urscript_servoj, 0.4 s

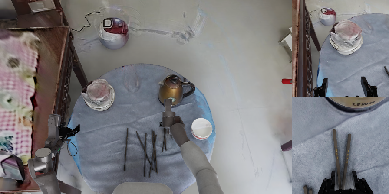R joints 38 10 -39 -46 72 51 -44, 527 -170 14, 23 -3 -97, -14 -99 0, 35. L joints 7 18 -21 -117 4 55 -42, 468 337 264, 78 -22 -59, -25 -97 3, 70. Camera 38 -11 1358, 46 -3 -89, -6 -100 0
servoj([0.6624, 0.1669, -0.6741, -0.8059, 1.2515, 0.8948, -0.7675]) # right
rq_move(129) # right
servoj([0.1277, 0.3218, -0.3591, -2.0345, 0.0655, 0.9676, -0.7409]) # left
rq_move(0) # left

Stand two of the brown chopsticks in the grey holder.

servoj([0.6665, 0.1549, -0.6783, -0.7890, 1.2451, 0.8862, -0.7621]) # right
rq_move(188) # right
